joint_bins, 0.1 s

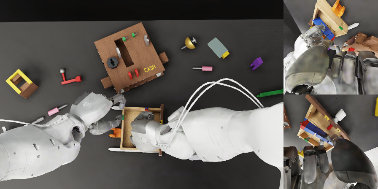R joints 107 -11 -63 94 -129 -18 -14, 369 -29 43, 36 -2 -93, -19 -98 -5, 8, tips -44 -84 190, -41 -98 189, -23 -75 100, -5 -78 94, 15 -85 83. L joints 106 -24 -64 92 -54 -43 4, 430 35 103, -1 -53 -85, 97 -22 13, 15, tips -39 85 193, -38 107 192, -17 77 102, 2 78 96, 21 80 84. Camera 260 -6 1026, 23 -3 -97, -11 -99 0

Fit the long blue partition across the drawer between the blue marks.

128 129 127 127 132 125 129 0 128 128 128 128 128 128 128 128 128 128 128 128 128 128 128 128 128 128 128 128 128 128 45 128 128 128 128 128 128 128 128 128 128 128 128 128 128 128
